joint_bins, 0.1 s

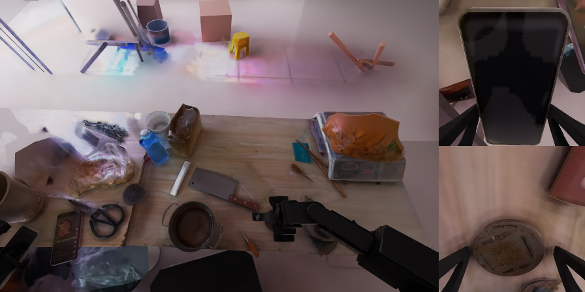R joints -57 81 74 -118 -66 37 73, 378 -351 13, 2 0 -100, 97 -24 2, 99. L joints 109 -81 -118 83 90 -33 -82, 465 523 89, -3 0 -100, -55 -83 2, 77. Torso joints 140. Base. Camera 354 -120 745, 46 -12 -88, -24 -97 1

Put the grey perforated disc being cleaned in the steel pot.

127 128 127 127 128 128 128 253 128 128 128 128 128 128 128 152 128 128 128 128
